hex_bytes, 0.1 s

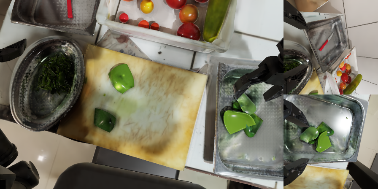R 321 693 124, -20 91 -35, -98 -20 3, 94. L -367 636 317, 50 58 65, 80 -1 -60, 103. Camera 770, 0 98 19, 100 0 0

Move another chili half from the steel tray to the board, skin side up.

7FF7DD7F982180380216F800800800800800800000
